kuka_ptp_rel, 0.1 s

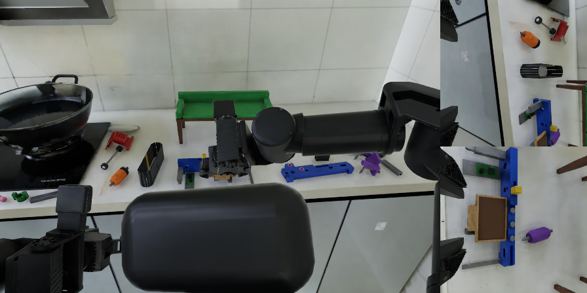R joints -115 -32 106 -111 -155 4 -73, 529 -37 72, 60 -1 -80, -2 -100 0, 55. L joints 4 43 23 -154 123 66 77, 371 220 52, 81 -13 -57, -15 -99 0, 82. Camera -67 20 562, 83 -7 -55, -8 -100 0

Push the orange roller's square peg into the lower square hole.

R: PTP_REL {A1 0.07, A2 0.01, A3 0.07, A4 0.07, A5 0.06, A6 0.00, A7 0.05}
R: GRIP(55.9)
L: PTP_REL {A1 -1.63, A2 1.42, A3 2.11, A4 2.30, A5 1.44, A6 1.85, A7 -2.84}
L: GRIP(67.8)
